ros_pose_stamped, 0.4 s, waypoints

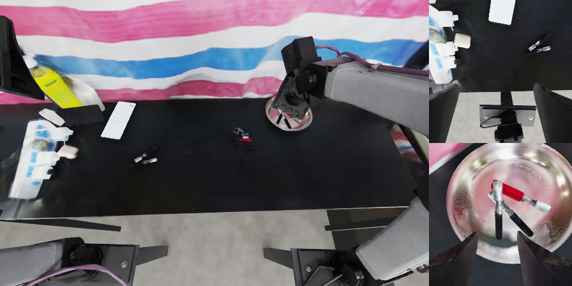R 429 -213 58, 49 -18 -85, -45 -89 -8, 46. L 278 357 305, 48 1 -88, 3 -100 1, 87. Camera 57 -2 551, 46 2 -89, 2 -100 -1
right_pose: {position: {x: 0.4288, y: -0.2127, z: 0.0584}, orientation: {x: 0.933, y: -0.235, z: 0.271, w: 0.027}}
right_gripper: {position: 0.0457}
left_pose: {position: {x: 0.2779, y: 0.3571, z: 0.3055}, orientation: {x: 0.968, y: 0.015, z: 0.250, w: 0.000}}
left_gripper: {position: 0.0870}

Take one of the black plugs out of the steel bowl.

right_pose: {position: {x: 0.4356, y: -0.2140, z: 0.0616}, orientation: {x: 0.928, y: -0.242, z: 0.277, w: 0.054}}
right_gripper: {position: 0.0240}
